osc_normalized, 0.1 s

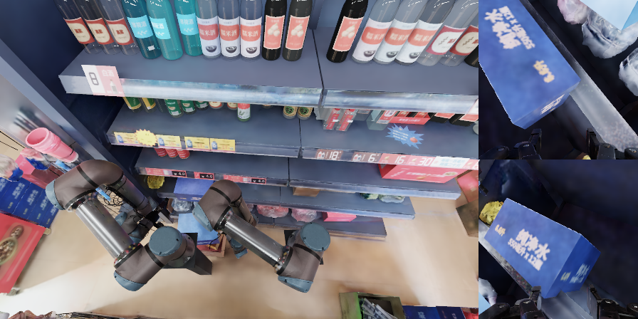R 286 144 -601, 88 47 -2, 42 -76 49, 54. L 344 496 -562, 89 -34 -31, -6 59 -81, 53. Camera -196 -11 729, 55 1 -83, -2 -100 -2

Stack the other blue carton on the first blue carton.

[-0.057, -0.012, -0.047, 0.168, 0.100, 0.024, -0.23, -0.056, -0.016, -0.048, 0.000, 0.018, -0.002, -0.23]
